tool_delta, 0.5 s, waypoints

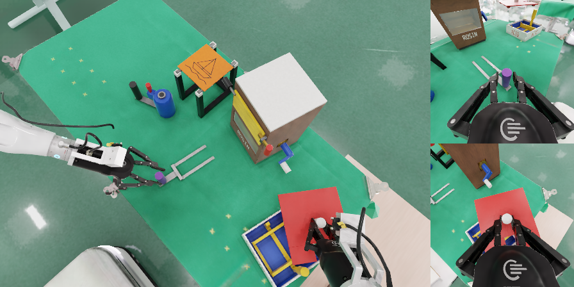R 257 738 56, 6 82 57, 99 1 -12, 24. L -166 832 201, 86 49 -16, -18 0 -98, 39. Camera 895, 0 94 34, 100 0 0

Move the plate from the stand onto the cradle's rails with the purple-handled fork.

R534535524483501521476 L498501504499499501461
